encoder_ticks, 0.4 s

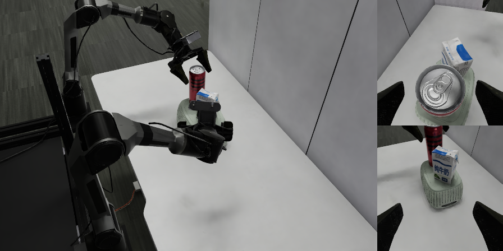R joints 1 90 -53 71 57 -110, 328 -130 230, 29 82 -49, 94 -35 -2, 99. L joints -6 102 -78 -57 56 95, 410 122 228, 28 -73 -62, -94 -35 -1, 98. Camera 20 -824 912, 26 70 -67, 93 -36 0
2058,3074,1443,2858,2699,793,99,1984,3209,1165,1398,2689,3126,98

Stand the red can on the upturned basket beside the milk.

2058,3074,1443,2858,2699,793,99,1995,3197,1159,1398,2702,3129,99
